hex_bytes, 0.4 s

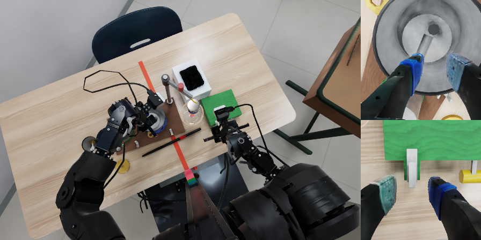R 156 702 116, -7 91 41, 94 -8 33, 27. L -117 651 142, 18 97 15, 64 0 -76, 23. Camera 770, 0 98 20, 100 0 0

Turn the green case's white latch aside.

7FA7F28977FD7FE808B48800800800800800800C13
